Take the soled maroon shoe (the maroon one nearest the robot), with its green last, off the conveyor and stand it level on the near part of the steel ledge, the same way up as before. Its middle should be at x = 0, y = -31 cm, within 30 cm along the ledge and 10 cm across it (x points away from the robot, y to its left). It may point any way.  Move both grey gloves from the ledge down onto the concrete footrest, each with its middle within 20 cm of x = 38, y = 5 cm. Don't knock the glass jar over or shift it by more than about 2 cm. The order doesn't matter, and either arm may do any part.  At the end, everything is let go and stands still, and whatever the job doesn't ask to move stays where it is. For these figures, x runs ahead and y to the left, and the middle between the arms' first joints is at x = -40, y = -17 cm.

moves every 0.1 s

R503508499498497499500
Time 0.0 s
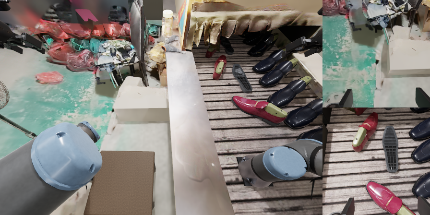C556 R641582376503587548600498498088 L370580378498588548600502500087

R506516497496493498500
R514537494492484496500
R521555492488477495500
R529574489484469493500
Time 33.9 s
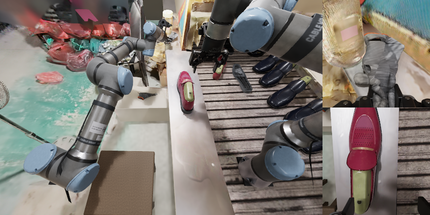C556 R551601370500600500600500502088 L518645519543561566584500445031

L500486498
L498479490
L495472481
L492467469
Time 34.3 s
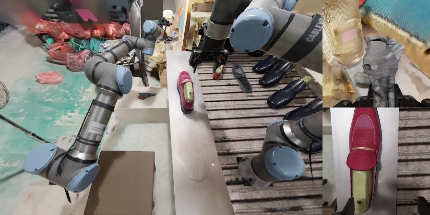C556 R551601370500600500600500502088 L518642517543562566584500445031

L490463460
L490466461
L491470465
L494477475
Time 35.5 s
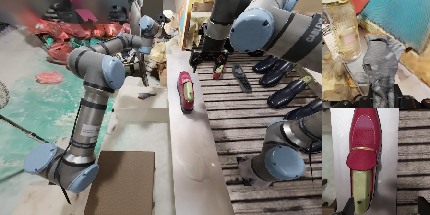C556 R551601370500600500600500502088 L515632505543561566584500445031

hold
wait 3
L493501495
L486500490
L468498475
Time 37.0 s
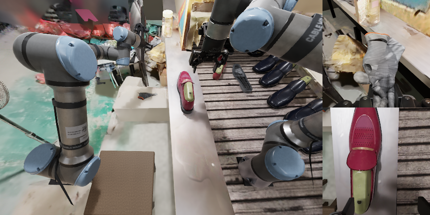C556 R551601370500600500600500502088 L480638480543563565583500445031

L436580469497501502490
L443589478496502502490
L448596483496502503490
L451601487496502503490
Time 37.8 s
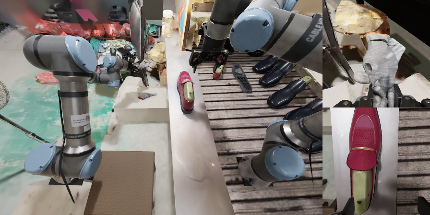C556 R551601370500600500600500502088 L454682472542568560582500443031

L454605490495502503490
L455603489496501503490
L456601488496501503490
L459592486497501502490
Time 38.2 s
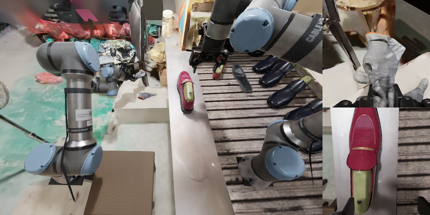C556 R551601370500600500600500502088 L443706470541571557581500442031

L462583484497501502490
L464573482
L466566480
L467561478
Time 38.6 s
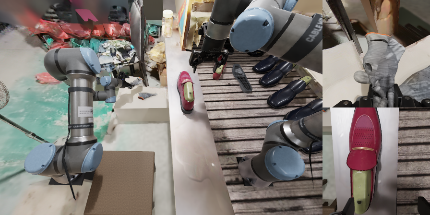C556 R551601370500600500600500502088 L434724466540573556581500441031

L468559475
L468556474
L469555473
L474546477
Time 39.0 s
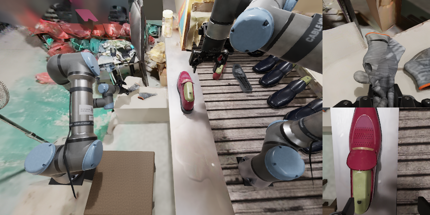C556 R551601370500600500600500502088 L426737460540573555581500441031

L478539480
L485527486
L491517491
L495510495
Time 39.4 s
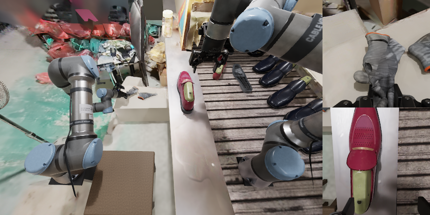C556 R551601370500600500600500502088 L422744457540573555581500441031

L498506497
L499504498
L500503498
L500502499
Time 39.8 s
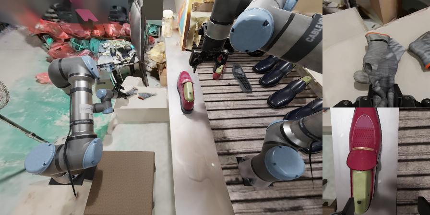C556 R551601370500600500600500502088 L422745456540573555581500441031

hold
hold
hold
hold
L500499500500500500540
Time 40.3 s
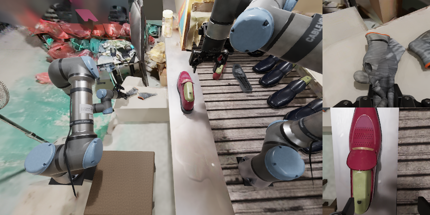C556 R551601370500600500600500502088 L422746456540573555581500441031

L500499500500500500540
L500498500500500500540
L500498500500500500540
L500491498500500500540
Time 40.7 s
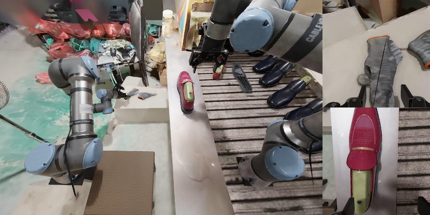C556 R551601370500600500600500502088 L422746456540573555581500441060

L499484496500500500535
L496467490500500500519
L494452484500500500517
L492437478500500500514
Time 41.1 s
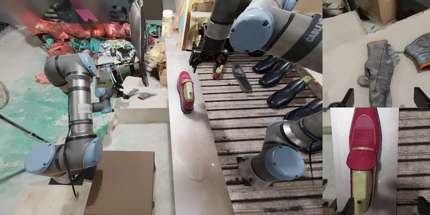C556 R551601370500600500600500502088 L421739454540573555581500441086

L491426474
L491428475
L492432476
L493446481
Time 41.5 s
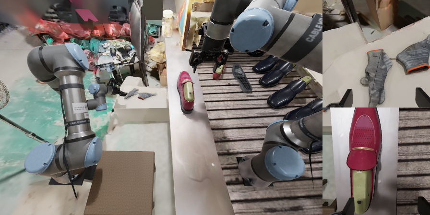C556 R551601370500600500600500502088 L419722448540573555581500441087

L495458485
L497472490
L498483494
L499491497
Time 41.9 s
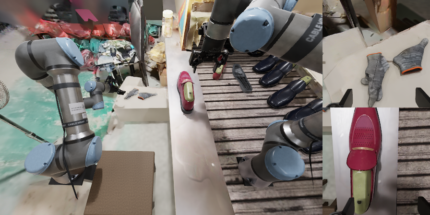C556 R551601370500600500600500502088 L418714445540573555581500441087

L499495498
L499498499
hold
hold
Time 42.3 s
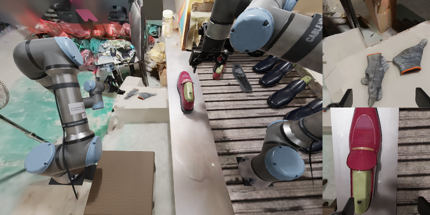C556 R551601370500600500600500502088 L418713445540573555581500441087

hold
hold
hold
hold
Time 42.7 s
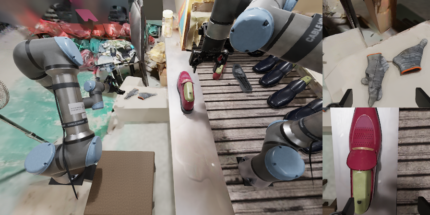C556 R551601370500600500600500502088 L418713445540573555581500441087

hold
hold
hold
hold
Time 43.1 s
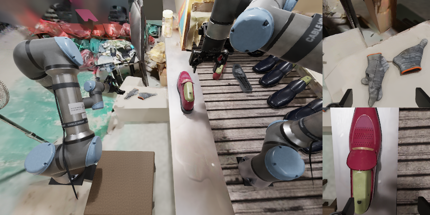C556 R551601370500600500600500502088 L418713445540573555581500441087

hold
hold
hold
hold
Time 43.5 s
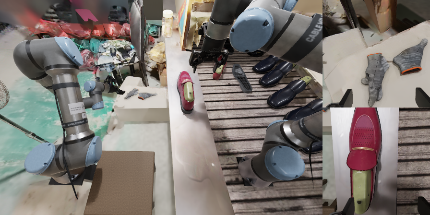C556 R551601370500600500600500502088 L418713445540573555581500441087

done
